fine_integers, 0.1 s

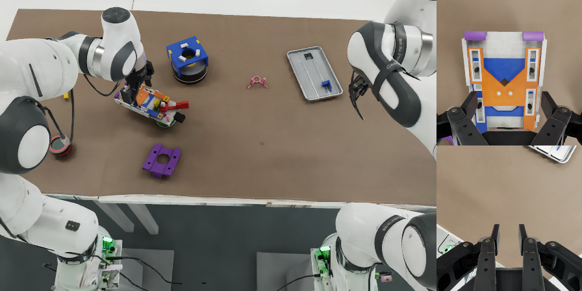R 383 -384 248, 0 0 -100, 63 -77 0, 28. L 470 266 79, 0 -1 -100, 91 -42 0, 84. Camera -181 9 1031, 44 0 -90, 3 -100 2
38330,-38389,24775,-29561,-10568,14,2807,46957,26619,7891,26424,16947,-116,8395

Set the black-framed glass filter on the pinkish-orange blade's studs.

40722,-38070,23648,-29732,-10098,-8,4330,46962,26619,8703,26413,16955,-118,8370
